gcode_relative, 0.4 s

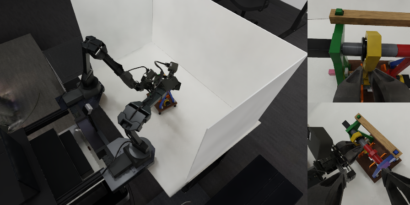R 320 -94 296, 26 59 -76, 67 -68 -30, 54. L 354 2 167, 85 -11 -51, -13 -99 0, 7. Camera -222 -696 1231, 36 46 -81, 79 -61 0

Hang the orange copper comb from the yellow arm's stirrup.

T1 G91 G1 X0.0 Y0.0 Z0.0 A0.0 B0.0 C0.0 S55.2
T2 G91 G1 X0.4 Y0.6 Z0.2 A0.0 B0.0 C0.0 S0.0
